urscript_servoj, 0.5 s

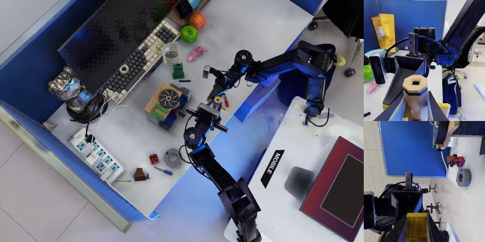R joints 10 109 48 62 -66 88, 384 -75 179, 24 97 0, 2 -1 -100, 23. L joints -30 113 64 47 61 3, 352 -61 203, 1 -100 -2, -100 -1 3, 26. Camera 269 337 1332, 14 -23 -96, -86 -50 0
servoj([0.1750, 1.8974, 0.8365, 1.0788, -1.1551, 1.5325]) # right
rq_move(188) # right
servoj([-0.5232, 1.9787, 1.1107, 0.8123, 1.0591, 0.0470]) # left
rq_move(180) # left

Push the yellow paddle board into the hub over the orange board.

servoj([0.1773, 1.9403, 0.8125, 0.9979, -1.1522, 1.4907]) # right
rq_move(225) # right
servoj([-0.5256, 1.9508, 1.1246, 0.8865, 1.0688, 0.0355]) # left
rq_move(220) # left
